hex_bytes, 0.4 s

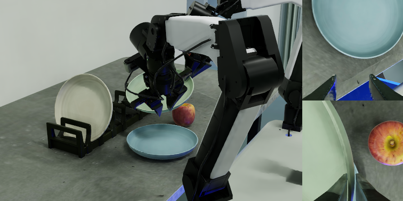R 106 408 1256, -45 90 -1, 76 38 53, 6. L 30 403 991, 5 88 47, 79 -32 52, 29. Camera 573, 0 36 93, 100 0 0

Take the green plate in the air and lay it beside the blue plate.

4E482193DA375D7891FFF88877672F68B8042EFA83
